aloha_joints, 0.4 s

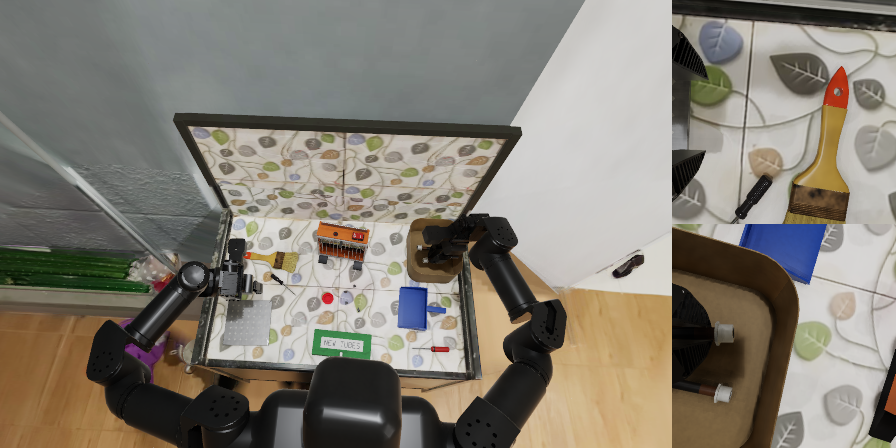R joints -69 -45 71 -65 -1 4 84, 535 -274 65, -10 27 -96, 97 22 -4, 10. L joints -49 71 -56 -105 141 55 69, 397 328 52, 15 1 -99, 4 -100 0, 59. Camera 51 26 1262, 44 2 -90, 5 -100 0
[-0.857, 1.232, -0.969, -1.826, 2.463, 0.953, 1.206, 0.62, -1.203, -0.778, 1.236, -1.139, -0.009, 0.068, 1.472, 0.11]

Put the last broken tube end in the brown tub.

[-0.857, 1.232, -0.969, -1.826, 2.463, 0.953, 1.206, 0.64, -1.163, -0.731, 1.253, -1.034, 0.002, 0.005, 1.426, 0.26]
